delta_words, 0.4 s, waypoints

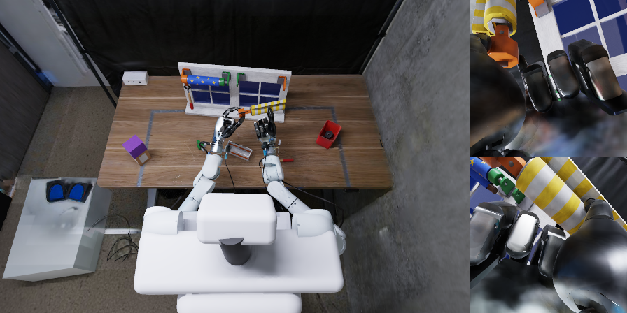R 128 1010 758, -17 -76 62, 18 -65 -74, 40, tips -25 -136 245, -24 -189 246, -5 -142 145, 20 -138 143, 37 -147 131. L 12 1015 733, 88 -37 29, -24 17 95, 36, tips -44 144 231, -44 191 230, -20 155 132, 0 156 130, 15 166 116. Camera 1308, -1 89 46, 100 2 0

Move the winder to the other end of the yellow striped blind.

R right 0 close 25t500501500i500500500r500500500 L right 8 up 1 away 1 tipaway 0 close 23t500499500i500500500
